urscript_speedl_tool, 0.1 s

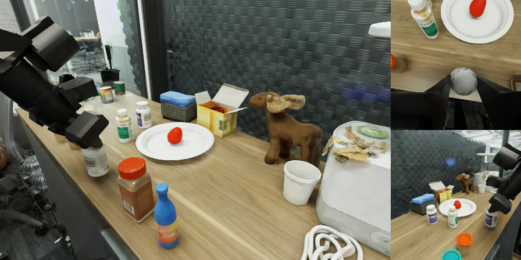R -223 218 391, 28 87 41, 82 0 -57, 34. Camera 308, 0 45 90, 100 1 0

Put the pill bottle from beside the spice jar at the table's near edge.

speedl(in_tool([-0.007, 0.002, 0.020, 0.00, 0.00, 0.00]), a=5)
rq_move(185)
